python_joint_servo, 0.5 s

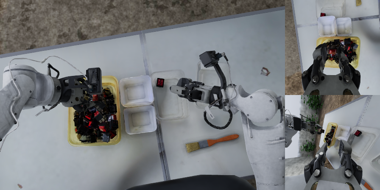R joints -87 -75 97 -106 -19 -7 72, 407 -135 196, 46 79 -41, 25 -56 -79, 38. L joints 21 -47 -8 -80 48 -53 -15, 431 103 166, -3 -66 -75, -99 10 -4, 30. Camera 204 2 1078, 22 -4 -97, -18 -98 0
right.servo_j([-1.520, -1.314, 1.697, -1.843, -0.335, -0.116, 1.252])
right.gripper.move(0.038)
left.servo_j([0.374, -0.826, -0.144, -1.391, 0.846, -0.930, -0.267])
left.gripper.move(0.030)

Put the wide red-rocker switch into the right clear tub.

right.servo_j([-1.446, -1.304, 1.611, -1.559, -0.028, -0.187, 1.297])
right.gripper.move(0.037)
left.servo_j([0.462, -0.873, -0.111, -1.272, 0.994, -0.862, 0.262])
left.gripper.move(0.015)
